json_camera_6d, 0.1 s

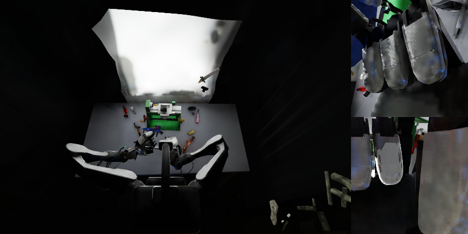R -50 238 1345, -53 40 75, 5 89 -44, 9, tips 40 91 66, 42 55 71, 26 76 4, 40 74 -8, 53 73 -26. L -146 102 1152, 19 -95 24, 34 29 90, 16, tips 37 -94 69, 36 -51 71, 20 -73 12, 33 -72 -2, 47 -71 -16. Camera 1301, 2 -51 -86
{"right": {"position": [-0.050, 0.238, 1.345], "rotation": [0.849, 0.197, 0.491, 0.049, 0.894, -0.444], "gripper": 0.009, "thumb": [0.040, 0.091, 0.066], "index": [0.042, 0.055, 0.071], "middle": [0.026, 0.076, 0.004], "ring": [0.040, 0.074, -0.008], "little": [0.053, 0.073, -0.026]}, "left": {"position": [-0.146, 0.102, 1.152], "rotation": [0.922, 0.088, -0.378, 0.340, 0.288, 0.895], "gripper": 0.016, "thumb": [0.037, -0.094, 0.069], "index": [0.036, -0.051, 0.071], "middle": [0.020, -0.073, 0.012], "ring": [0.033, -0.072, -0.002], "little": [0.047, -0.071, -0.016]}}

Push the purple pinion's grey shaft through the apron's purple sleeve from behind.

{"right": {"position": [-0.081, 0.200, 1.332], "rotation": [0.767, 0.127, 0.629, 0.158, 0.913, -0.377], "gripper": 0.000, "thumb": [0.040, 0.091, 0.066], "index": [0.042, 0.055, 0.071], "middle": [0.026, 0.076, 0.004], "ring": [0.040, 0.074, -0.008], "little": [0.053, 0.073, -0.026]}, "left": {"position": [-0.146, 0.102, 1.152], "rotation": [0.922, 0.088, -0.378, 0.340, 0.288, 0.895], "gripper": 0.000, "thumb": [0.037, -0.094, 0.069], "index": [0.036, -0.051, 0.071], "middle": [0.020, -0.073, 0.012], "ring": [0.033, -0.072, -0.002], "little": [0.047, -0.071, -0.016]}}
